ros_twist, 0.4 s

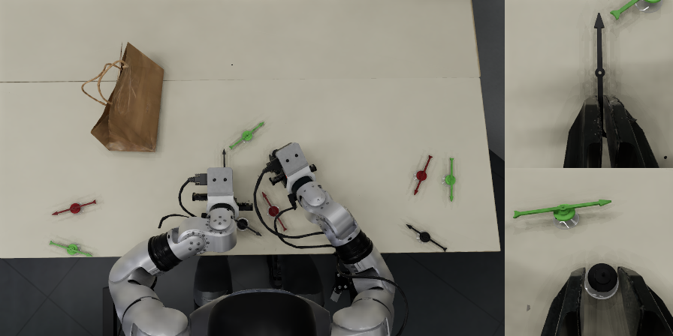R 329 -50 18, 71 40 -58, 49 -87 -1, 22. L 269 66 22, 65 1 -76, 0 -100 -1, 3. Camera 149 7 860, 18 0 -98, -2 -100 0

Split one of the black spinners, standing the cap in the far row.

right_twist: {linear: {x: 0.000, y: 0.000, z: 0.001}, angular: {x: 0.00, y: 0.00, z: 0.00}}
right_gripper: {position: 0.000}
left_twist: {linear: {x: -0.001, y: -0.001, z: 0.000}, angular: {x: 0.00, y: 0.00, z: 0.00}}
left_gripper: {position: 0.000}
